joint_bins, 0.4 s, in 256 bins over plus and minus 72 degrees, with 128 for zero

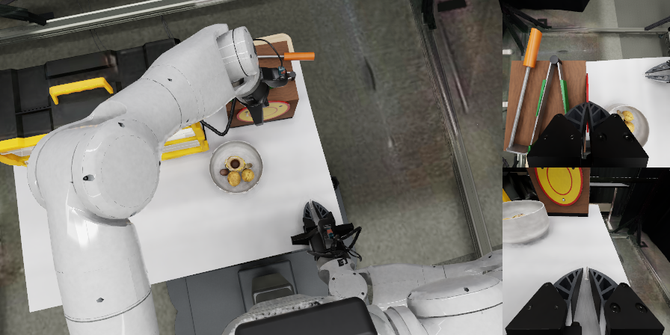R joints -93 -38 5 -117 39 -17 -73, 217 -140 8, 82 0 -57, 1 -100 0, 11. L joints 158 93 -125 -70 -91 20 -38, 462 -64 164, 0 -28 -96, -100 3 0, 3. Camera 155 31 1025, 19 -4 -98, -21 -98 0

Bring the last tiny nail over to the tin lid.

128 128 128 128 128 128 128 1 128 128 128 128 128 128 128 0
